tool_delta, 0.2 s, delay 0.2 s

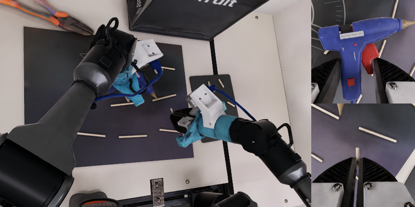R 377 654 128, -24 93 28, 78 1 63, 3. L 221 662 203, 37 93 2, 51 -18 -84, 45. Camera 720, 42 88 21, 90 -43 0

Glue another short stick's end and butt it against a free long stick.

R525483507497504507497 L500500500500500500455
